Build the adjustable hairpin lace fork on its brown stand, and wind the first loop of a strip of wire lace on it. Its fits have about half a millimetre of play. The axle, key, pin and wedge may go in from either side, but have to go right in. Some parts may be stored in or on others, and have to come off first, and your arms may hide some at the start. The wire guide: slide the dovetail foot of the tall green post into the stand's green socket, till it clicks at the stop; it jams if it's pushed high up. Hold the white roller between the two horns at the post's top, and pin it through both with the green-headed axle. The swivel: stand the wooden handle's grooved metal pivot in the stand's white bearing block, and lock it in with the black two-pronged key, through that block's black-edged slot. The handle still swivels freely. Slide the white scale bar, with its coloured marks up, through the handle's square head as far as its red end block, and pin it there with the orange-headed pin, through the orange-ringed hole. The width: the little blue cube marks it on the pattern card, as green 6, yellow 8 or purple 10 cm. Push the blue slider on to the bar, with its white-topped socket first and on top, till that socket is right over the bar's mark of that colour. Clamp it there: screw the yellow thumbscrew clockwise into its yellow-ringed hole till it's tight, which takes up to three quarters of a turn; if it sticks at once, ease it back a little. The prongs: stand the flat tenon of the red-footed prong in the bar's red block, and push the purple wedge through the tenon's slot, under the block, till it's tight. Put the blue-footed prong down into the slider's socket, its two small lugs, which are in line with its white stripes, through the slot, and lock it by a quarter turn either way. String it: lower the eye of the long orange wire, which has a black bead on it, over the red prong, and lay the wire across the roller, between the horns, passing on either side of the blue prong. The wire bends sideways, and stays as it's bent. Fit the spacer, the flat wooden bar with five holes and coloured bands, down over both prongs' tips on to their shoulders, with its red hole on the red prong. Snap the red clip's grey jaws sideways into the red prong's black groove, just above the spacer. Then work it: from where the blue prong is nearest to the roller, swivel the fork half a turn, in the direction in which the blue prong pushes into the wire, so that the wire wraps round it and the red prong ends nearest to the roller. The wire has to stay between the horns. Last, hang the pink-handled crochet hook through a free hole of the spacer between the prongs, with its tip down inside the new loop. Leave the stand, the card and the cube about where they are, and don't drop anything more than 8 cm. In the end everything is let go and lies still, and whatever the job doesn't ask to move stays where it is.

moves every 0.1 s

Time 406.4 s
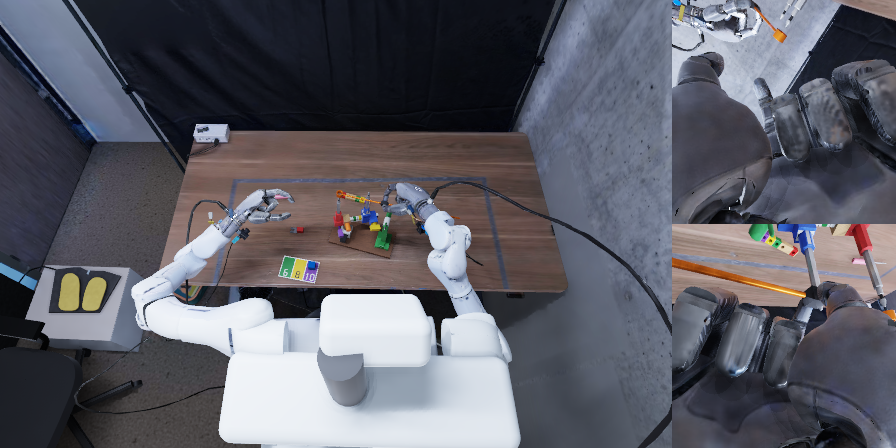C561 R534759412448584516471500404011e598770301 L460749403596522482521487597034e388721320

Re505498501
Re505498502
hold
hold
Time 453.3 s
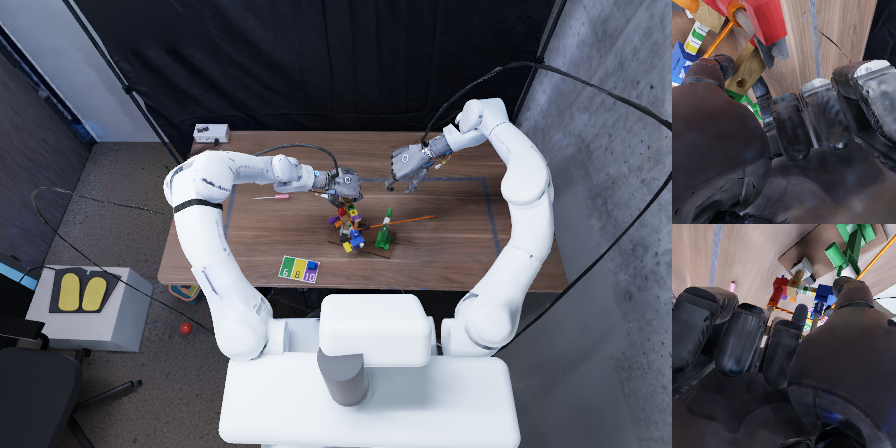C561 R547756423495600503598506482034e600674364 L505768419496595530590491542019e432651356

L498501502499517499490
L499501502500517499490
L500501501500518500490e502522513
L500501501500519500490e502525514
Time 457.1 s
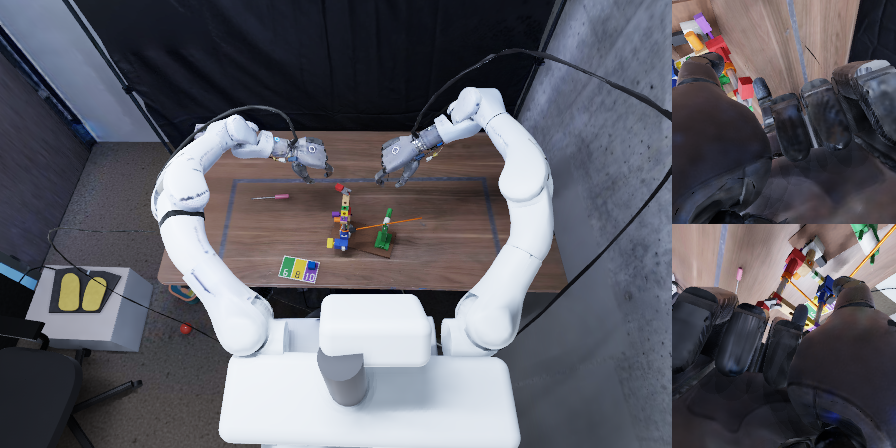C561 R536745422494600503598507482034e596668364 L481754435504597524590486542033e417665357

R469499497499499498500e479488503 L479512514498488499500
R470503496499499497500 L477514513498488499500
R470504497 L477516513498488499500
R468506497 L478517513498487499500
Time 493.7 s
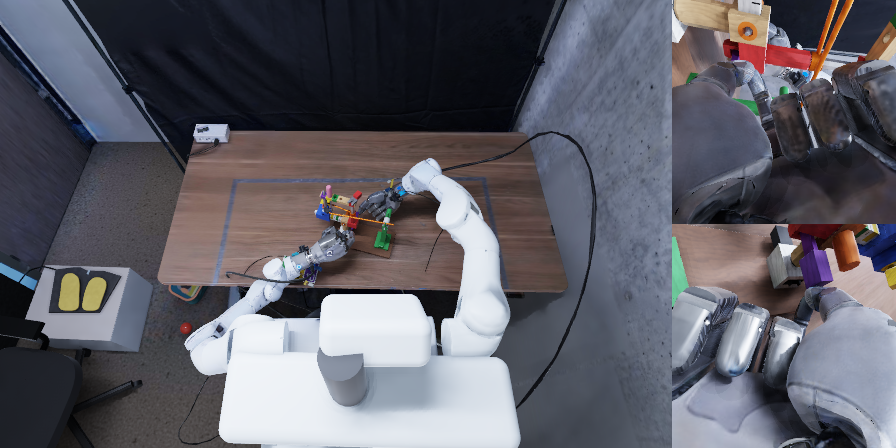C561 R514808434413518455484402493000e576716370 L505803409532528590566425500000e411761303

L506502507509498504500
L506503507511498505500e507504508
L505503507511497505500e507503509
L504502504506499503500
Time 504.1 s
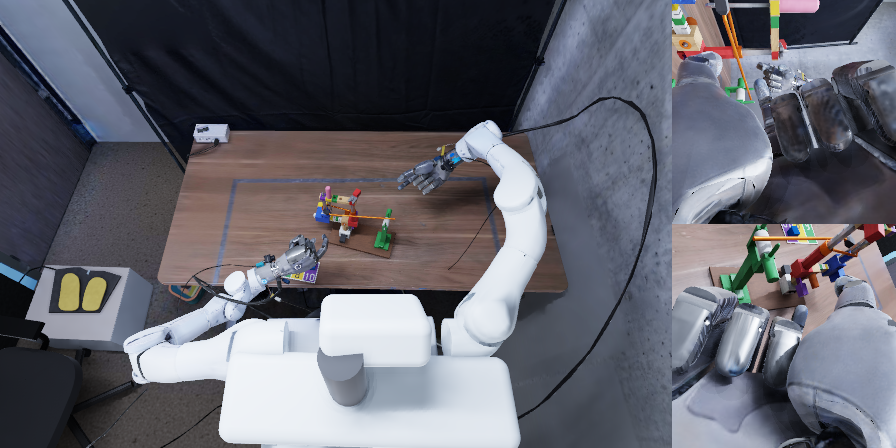C561 R550767435413518455484402493038e602687366 L480778391527517595571430492037e386730292

hold
hold
hold
hold
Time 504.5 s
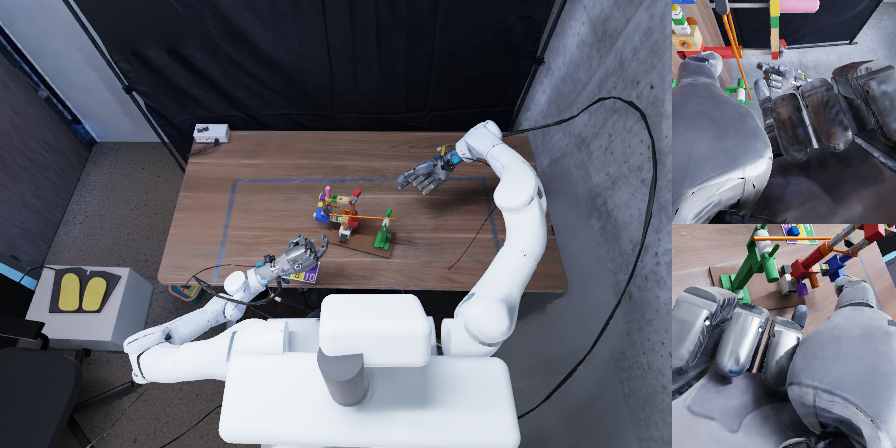C561 R550767435413518455484402493038e602687366 L480778391527517595571430492037e386730292

done
